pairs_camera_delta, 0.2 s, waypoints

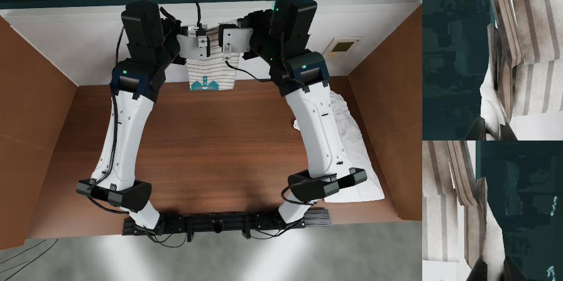R 82 -319 459, -39 -75 53, -2 -57 -82, 11. L -76 -310 472, 30 -77 57, 1 60 80, 12. Camera 804, -1 -37 -93

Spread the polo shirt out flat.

R: position x=+4 y=-5 z=+12 rotation rx=-0.1 ry=+1.9 rz=+1.9 grip=-11 | L: position x=-10 y=-6 z=-7 rotation rx=+1.7 ry=-1.6 rz=-2.0 grip=-12
